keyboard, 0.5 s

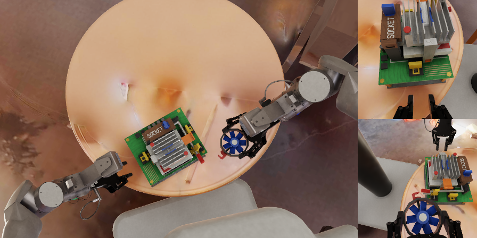R 137 1109 205, -61 71 -36, -51 1 86, 68. L -143 1227 149, 63 71 31, 44 0 -90, 26. Camera 1304, 0 97 23, 100 0 0

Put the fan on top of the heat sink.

R> a124 r2 s7 e16 x13 L> x1
